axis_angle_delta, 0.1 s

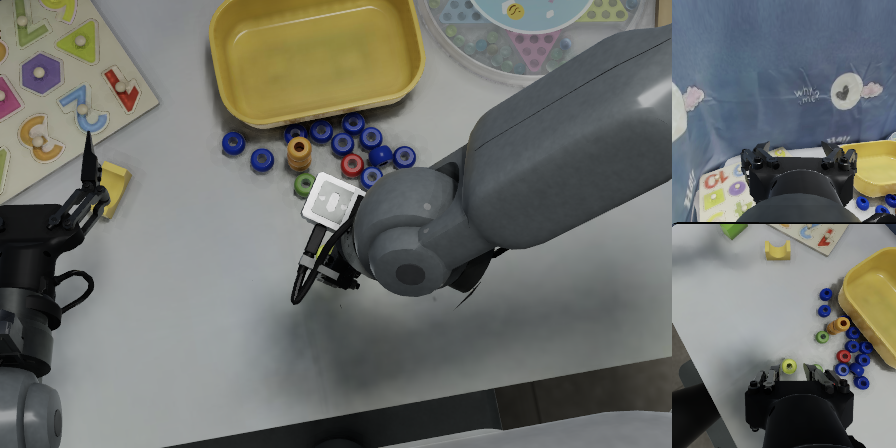R 284 -40 79, 13 22 -97, 85 -53 -1, 41. L 419 218 213, 95 -13 -28, -14 -99 -1, 89. Camera 130 -20 1080, 18 -3 -98, -18 -98 0

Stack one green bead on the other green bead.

right position: 3.6 0.4 -0.8; rotation: 0.01 -0.04 -1.00 10.6; gripper: 4.1
